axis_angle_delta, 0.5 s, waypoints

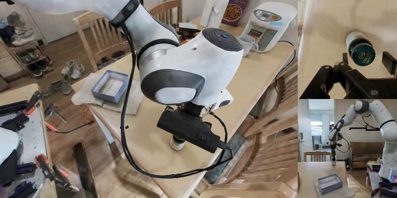R 568 -281 114, -2 2 -100, -54 84 3, 62. Camera 358 -421 581, 32 54 -78, 86 -51 0

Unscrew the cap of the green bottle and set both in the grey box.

position: 0.0 -0.1 -0.6; rotation: -0.73 -0.63 0.28 1.5; gripper: 6.2
